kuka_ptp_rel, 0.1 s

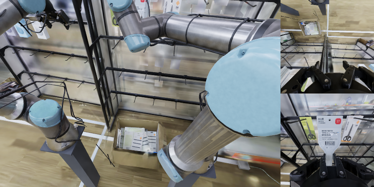R joints 131 -100 111 -146 -121 -151, 409 24 1148, 79 1 -61, 0 -100 -2, 30. L joints 73 -127 113 -103 -81 -16, 370 395 1145, 48 1 -88, -1 100 1, 87. Camera -346 -122 1453, 71 11 -70, 15 -99 0

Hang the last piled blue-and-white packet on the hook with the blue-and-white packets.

R: PTP_REL {A1 -0.17, A2 0.15, A3 0.01, A4 -0.23, A5 0.12, A6 -0.14}
R: GRIP(19.3)
L: GRIP(87.2)
